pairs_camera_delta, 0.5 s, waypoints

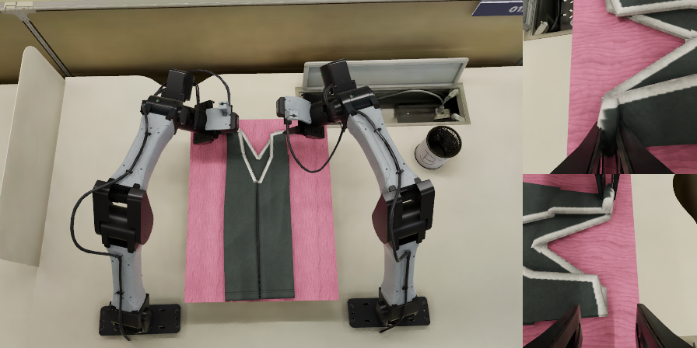R 67 -125 1052, -69 14 71, -3 -99 16, 39. L -85 -116 1090, 69 11 72, 0 99 -15, 12. Camera 1126, 0 -31 -95

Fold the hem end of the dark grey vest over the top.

R: position x=-13 y=+14 z=+38 rotation rx=-0.2 ry=-1.9 rz=-5.5 grip=+1 | L: position x=+0 y=+0 z=+0 grip=-12
